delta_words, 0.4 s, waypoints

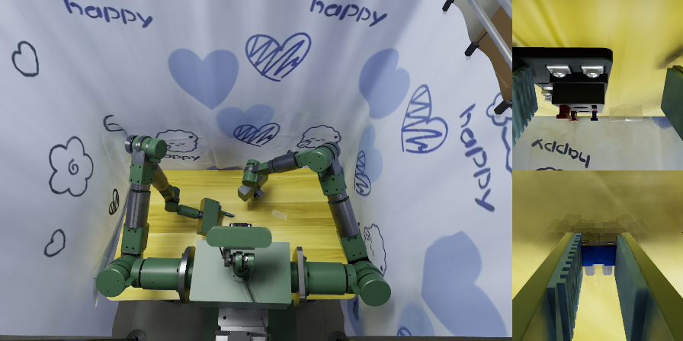R -19 1226 579, -1 100 0, -68 0 -74, 18. L -121 1231 441, 80 60 -3, 3 0 100, 66. Camera 1252, 0 86 50, 100 1 0

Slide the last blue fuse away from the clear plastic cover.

R left 15 down 1 away 16 cw 12 close 14 L right 0 tipaway 0 open 1
